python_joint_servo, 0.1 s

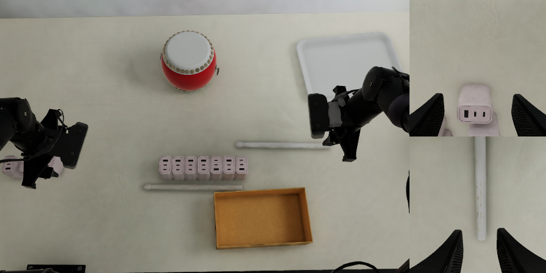R joints -8 110 -69 13 56 -100, 349 -266 88, 0 17 -99, 100 4 1, 29. L joints 3 90 -50 -2 53 104, 259 327 97, 0 -3 -100, -99 12 -1, 61. Camera 17 -13 858, 38 3 -93, 5 -100 -1
right.servo_j([-0.141, 1.920, -1.208, 0.234, 0.974, -1.748])
right.gripper.move(0.029)
left.servo_j([0.051, 1.576, -0.870, -0.028, 0.918, 1.815])
left.gripper.move(0.061)

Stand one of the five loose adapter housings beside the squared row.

right.servo_j([-0.135, 1.914, -1.218, 0.225, 0.998, -1.739])
right.gripper.move(0.030)
left.servo_j([0.174, 1.654, -0.897, 0.000, 0.873, 1.949])
left.gripper.move(0.062)
